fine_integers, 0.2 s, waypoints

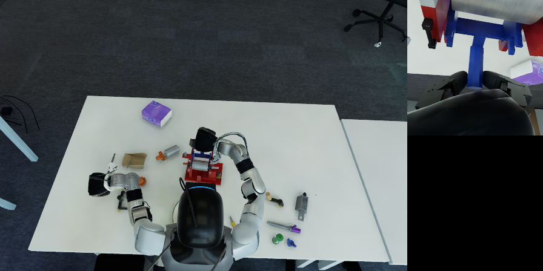R 422 -7 170, 63 2 -77, -7 100 -3, 18, tips -14 72 128, -14 98 125, -50 43 60. L 266 397 66, 36 6 -93, 7 99 9, 15, tips 5 71 122, 8 93 129, 45 40 55. Camera -152 3 1053, 56 -1 -83, 2 -100 3
42238,-722,16965,-1049,24519,-64,1789,-1364,7174,12797,-1363,9794,12540,-4974,4293,5973,26591,39665,6632,1238,27681,1125,1501,495,7144,12230,761,9325,12859,4500,3976,5469

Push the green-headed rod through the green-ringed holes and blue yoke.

42420,-899,16767,-1065,24476,-281,0,-1360,7216,12779,-1386,9872,12564,-4973,4294,5964,27728,37889,7189,3857,26755,1620,0,494,7152,12225,763,9335,12864,4500,3976,5466
